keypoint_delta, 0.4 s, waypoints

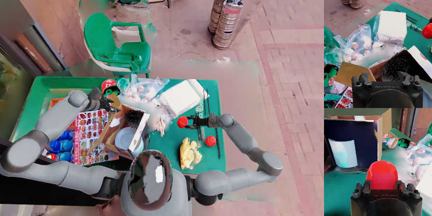R 126 1254 528, -87 45 18, 21 0 98, 54. L -290 1052 555, 41 84 35, 65 0 -76, 74. Camera 1417, -1 89 46, 100 1 0

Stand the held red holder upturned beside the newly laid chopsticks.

R553553529509501541492501461 L372518514485500561430500506
